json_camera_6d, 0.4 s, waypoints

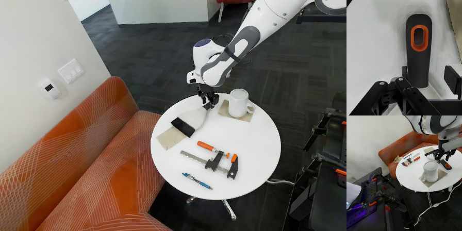R 191 -60 948, 21 68 70, 60 48 -64, 56. Camera 718, -20 -66 -72
{"arm": {"position": [0.191, -0.060, 0.948], "rotation": [0.774, -0.555, 0.305, 0.596, 0.479, -0.644], "gripper": 0.056}}

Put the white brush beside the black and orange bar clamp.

{"arm": {"position": [0.190, -0.049, 0.966], "rotation": [0.771, -0.559, 0.305, 0.604, 0.491, -0.627], "gripper": 0.056}}
